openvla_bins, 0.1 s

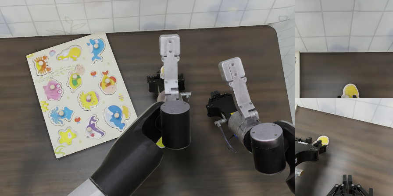R 167 -4 970, -23 -40 89, 94 -31 10, 3. L 45 -56 1017, -4 -44 90, 100 -7 1, 24. Camera 978, 0 -32 -95

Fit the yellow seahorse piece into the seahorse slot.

128 129 129 128 128 128 5 127 126 131 129 127 128 91
